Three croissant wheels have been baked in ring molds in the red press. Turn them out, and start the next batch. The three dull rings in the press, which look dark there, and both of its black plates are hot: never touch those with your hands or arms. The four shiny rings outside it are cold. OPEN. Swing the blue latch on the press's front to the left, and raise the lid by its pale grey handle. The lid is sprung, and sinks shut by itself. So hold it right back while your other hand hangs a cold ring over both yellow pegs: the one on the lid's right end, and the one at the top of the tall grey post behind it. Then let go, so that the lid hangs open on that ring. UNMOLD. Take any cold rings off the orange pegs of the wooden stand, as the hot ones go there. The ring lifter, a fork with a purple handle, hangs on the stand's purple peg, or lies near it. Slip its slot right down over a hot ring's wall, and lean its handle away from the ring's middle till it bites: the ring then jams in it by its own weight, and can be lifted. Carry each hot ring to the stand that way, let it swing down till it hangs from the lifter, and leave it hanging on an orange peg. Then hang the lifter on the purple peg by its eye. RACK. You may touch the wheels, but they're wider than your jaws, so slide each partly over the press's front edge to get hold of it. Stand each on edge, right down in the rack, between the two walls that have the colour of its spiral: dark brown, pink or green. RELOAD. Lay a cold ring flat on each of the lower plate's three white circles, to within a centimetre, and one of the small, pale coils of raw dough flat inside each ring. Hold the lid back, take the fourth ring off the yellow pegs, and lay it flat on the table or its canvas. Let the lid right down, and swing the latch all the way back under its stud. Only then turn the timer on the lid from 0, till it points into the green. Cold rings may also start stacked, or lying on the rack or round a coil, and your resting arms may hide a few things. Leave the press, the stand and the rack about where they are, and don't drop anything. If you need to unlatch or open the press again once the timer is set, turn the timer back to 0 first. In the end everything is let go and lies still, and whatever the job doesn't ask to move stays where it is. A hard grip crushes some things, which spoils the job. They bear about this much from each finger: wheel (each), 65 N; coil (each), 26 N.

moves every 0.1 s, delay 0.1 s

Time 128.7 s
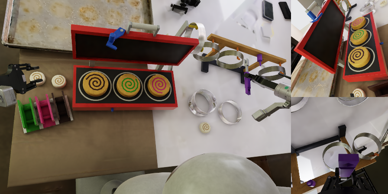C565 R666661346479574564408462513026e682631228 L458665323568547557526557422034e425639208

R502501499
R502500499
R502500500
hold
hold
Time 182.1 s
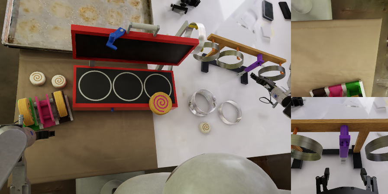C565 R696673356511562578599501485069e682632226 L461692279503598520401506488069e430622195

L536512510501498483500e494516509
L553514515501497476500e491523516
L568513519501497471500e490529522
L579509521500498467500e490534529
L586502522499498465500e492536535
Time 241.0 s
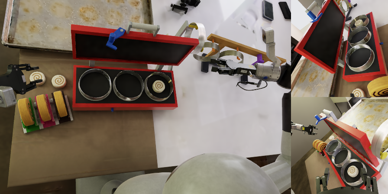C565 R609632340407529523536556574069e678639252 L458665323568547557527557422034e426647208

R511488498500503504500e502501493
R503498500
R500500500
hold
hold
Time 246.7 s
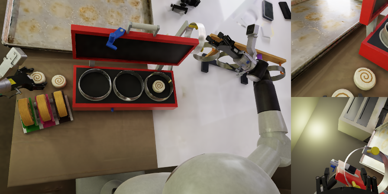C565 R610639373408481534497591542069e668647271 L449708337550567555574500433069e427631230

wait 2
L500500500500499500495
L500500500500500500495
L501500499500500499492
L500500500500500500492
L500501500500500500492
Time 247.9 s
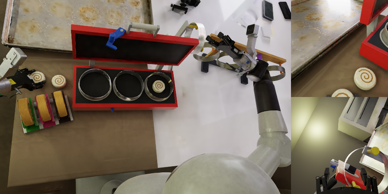C565 R610639373408481534497591542069e668647271 L449708337550566556574500433054e427630229

L500500500500500500495
L500487500500500500506
L500475500
L501467502
L501465502
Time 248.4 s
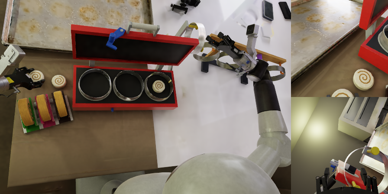C565 R610639373408481534497591542069e668647271 L448699337550567555574500433054e426630227

L501478502
L501491502
hold
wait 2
L523488500500505498500e500499502
L569463495502515494500e501497505
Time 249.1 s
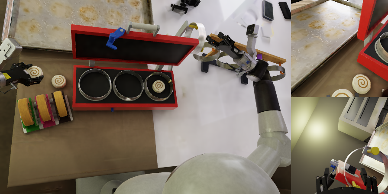C565 R610639373408481534497591542069e668647271 L456691337555565553570498429054e426629226

L602446485503524492500e502495508
L585455481503521494500e502495507
L537481490502509498500e501498503
L507497498
hold
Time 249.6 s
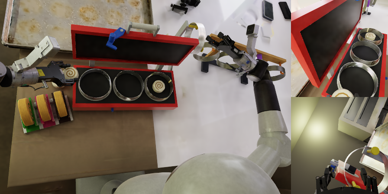C565 R610639373408481534497591542069e668647271 L482678333569559542553497416054e428627231

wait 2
L524500500500504503500e503496510
L569503494499510507500e510490529
L582506487498513508500e512489534
L546505488499509504500e508495519
L511503496
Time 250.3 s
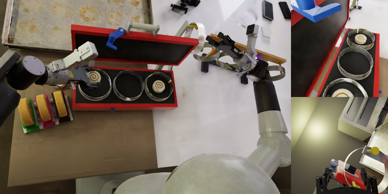C565 R610639373408481534497591542069e668647271 L506678331568566532543500409054e430625237

hold
hold
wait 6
L499513501e500503502
L499537501e500509506
L499544499e500510506
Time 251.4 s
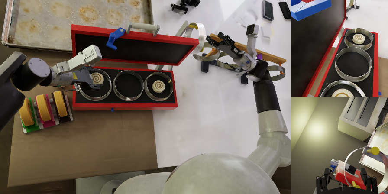C565 R610639373408481534497591542069e668647271 L506685332568565533542501409054e430626239

L500526498e500505504
L500506500
hold
hold
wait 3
L499499500500500500514
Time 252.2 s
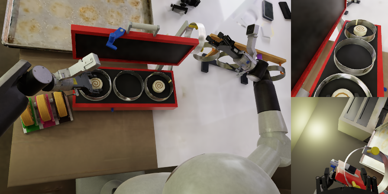C565 R610639373408481534497591542069e668647271 L506691331568566532543500409055e430628240

L500499500500500500510
L500499500500500500507
hold
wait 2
L495493502500500498500e498501496
L483478504501499493500e495503488
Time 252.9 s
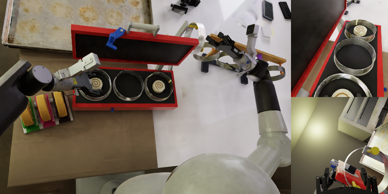C565 R610639373408481534497591542069e668647271 L505690331569565532542499409063e429628238

L468463506503498489500e492505479
L458454505504498487500e491506475
L458456502505499488500e493506477
L470471500504499492500e495505484
L487488500502499497500e498502493
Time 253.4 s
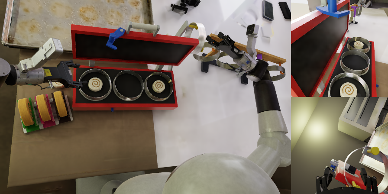C565 R610639373408481534497591542069e668647271 L488671331580549536543497410063e427630230

L497497500
hold
hold
hold
L496509503500500502500e501499504
L484529510498501506500e504496515
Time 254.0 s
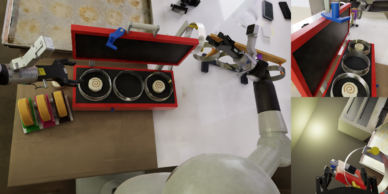C565 R610639373408481534497591542069e668647271 L487671332579549537543498410063e427630231

L470551514496502512500e509493527
L461563513494503516500e512492533
L461556508494505516500e513494531
L472538504496504512500e510497522
L489517501498501505500e504499509
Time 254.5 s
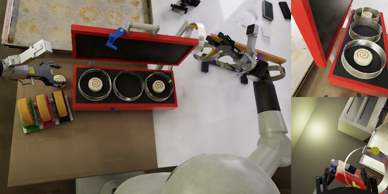C565 R610639373408481534497591542069e668647271 L469696336567569528538500407063e431627242

L498505499
hold
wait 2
L501508500
L501514500
L501517499
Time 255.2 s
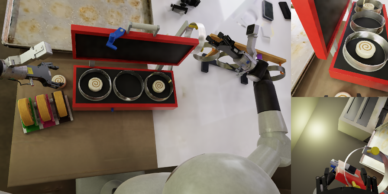C565 R610639373408481534497591542069e668647271 L469700336567569527537500407063e432628244

L501515499
L501509499
L500508500
L500508501
L500509500
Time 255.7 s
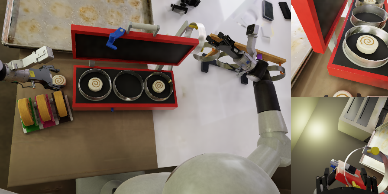C565 R610639373408481534497591542069e668647271 L469704336567569527537500407063e432629245

L500505500
L500505500
L500506500e499506500
L500507500e499506500
L500506500
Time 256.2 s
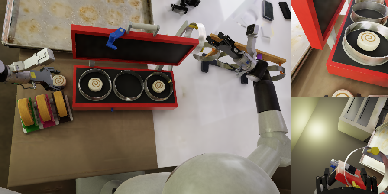C565 R610639373408481534497591542069e668647271 L469707336567569527537500407063e432631246

L500504500
hold
hold
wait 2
L500500501501500500495
L500500500500500500495
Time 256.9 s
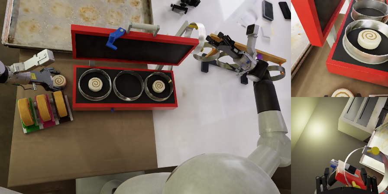C565 R610639373408481534497591542069e668647271 L469708336567569527538500407062e432632246

L500500499500500500492
L500500500500500500492
L500500500500500500492
L501500500500500500492
L500500500500500500493
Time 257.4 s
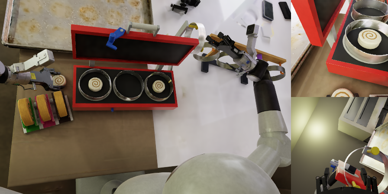C565 R610639373408481534497591542069e668647271 L469708336567569527538500407054e432631246

L500500500500500500495
L500500500500500500495
L500487500500500500506
L500475500
L500467501
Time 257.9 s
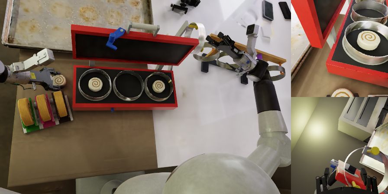C565 R610639373408481534497591542069e668647271 L469704336567569527538499407054e432630245

L500467501
L500480501
L500493501
hold
hold
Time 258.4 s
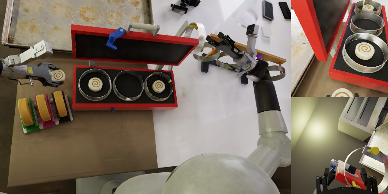C565 R610639373408481534497591542069e668647271 L469696336567569527538500407054e431627242

L499499500e500499499
L496496500501499501500e499497496
L491493499502497502500e497495491
L488490498502495502500e495493485
L486487498503493502500e494493481
L484485497504492502500e494493477
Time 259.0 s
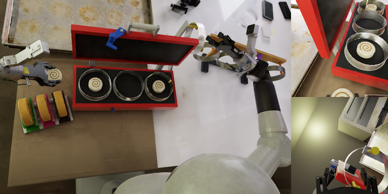C565 R610639373408481534497591542069e668647271 L465692335563570534544504410054e430626237

L484484495504492501500e493494474
L486484494504491500500e493497472
L490485493505490500500e493501469
L495486492505491499500e493505468
L502486492506492497500e494510471
